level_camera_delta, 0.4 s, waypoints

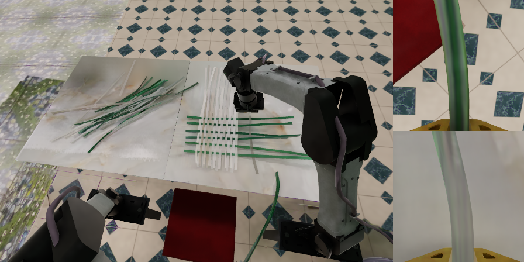R 166 590 410, 27 93 24, 95 -22 -20, 10. L 30 591 -145, 20 98 7, 70 -9 -71, 8. Camera 619, -6 88 48, 100 7 0

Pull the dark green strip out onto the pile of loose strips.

R499494499500500500515 L495460470511493488493
